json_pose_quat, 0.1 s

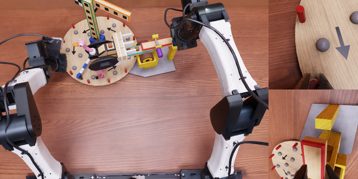R 472 -140 195, 31 17 -94, -92 -19 -34, 18. L 490 304 35, 65 -12 -75, -18 -98 0, 10. Camera 48 24 895, 32 -2 -95, -3 -100 1
{"right": {"position": [0.472, -0.140, 0.195], "rotation": [0.166, -0.769, 0.613, -0.068], "gripper": 0.018}, "left": {"position": [0.490, 0.304, 0.035], "rotation": [0.033, 0.932, -0.086, 0.350], "gripper": 0.010}}

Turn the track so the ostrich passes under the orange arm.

{"right": {"gripper": 0.017}, "left": {"position": [0.491, 0.303, 0.038], "rotation": [0.039, 0.931, -0.088, 0.353], "gripper": 0.030}}
